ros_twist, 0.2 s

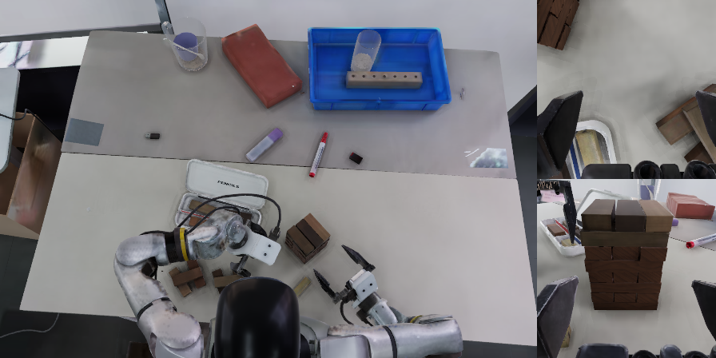R 198 -149 62, 77 63 -12, 64 -77 0, 80. L 203 18 51, -17 -35 -92, -91 41 1, 80. Camera -16 -16 1086, 37 1 -93, 1 -100 0

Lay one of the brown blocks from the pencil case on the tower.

right_twist: {linear: {x: 0.003, y: 0.000, z: -0.002}, angular: {x: -0.01, y: 0.03, z: 0.01}}
right_gripper: {position: 0.081}
left_twist: {linear: {x: 0.027, y: 0.070, z: 0.006}, angular: {x: 0.45, y: -0.27, z: -1.00}}
left_gripper: {position: 0.081}
